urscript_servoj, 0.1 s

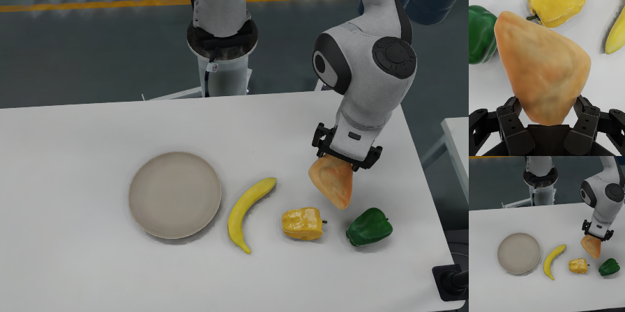R joints 10 24 5 -112 -5 137 11, 599 157 111, 2 -2 -100, -61 -80 0, 65. Camera 930 -149 859, -46 10 -88, 19 98 1
servoj([0.1797, 0.4215, 0.0851, -1.9590, -0.0849, 2.3892, 0.1848])
rq_move(60)

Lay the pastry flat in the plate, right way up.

servoj([0.0640, 0.3247, 0.0801, -2.0635, -0.0333, 2.3851, 0.0287])
rq_move(180)
